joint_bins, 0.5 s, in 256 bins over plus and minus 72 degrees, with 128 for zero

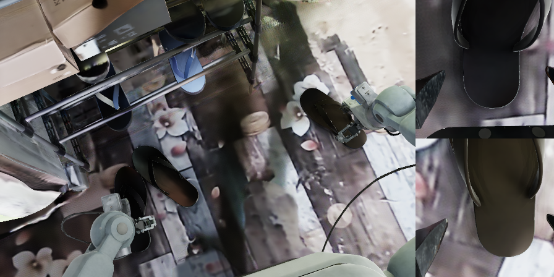R joints -40 28 -34 73 57 -41 -13, 345 -459 46, 7 5 -100, 37 -93 -2, 101. L joints 63 -43 15 -99 -93 42 -51, 261 248 47, 6 -1 -100, -2 -100 1, 101. Camera 159 53 1339, 22 -7 -97, -31 -95 0

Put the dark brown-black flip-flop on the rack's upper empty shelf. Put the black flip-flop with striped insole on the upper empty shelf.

133 134 120 119 128 128 126 255 118 128 141 136 123 124 131 254
